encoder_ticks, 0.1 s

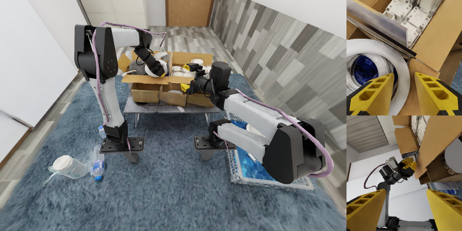R joints 16 39 18 12 -28 100, 250 -79 467, 72 69 -13, -26 8 -96, 79. L joints -16 106 90 -53 27 43, 388 42 402, 18 -53 -83, -90 -42 7, 39. Camera -248 -3 799, 61 -3 -79, -3 -100 2
2226,2487,2256,2182,1731,3182,79,1866,3253,3068,1451,2359,2532,39

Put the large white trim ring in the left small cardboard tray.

2226,2487,2256,2182,1731,3182,78,1867,3243,3044,1472,2352,2520,38
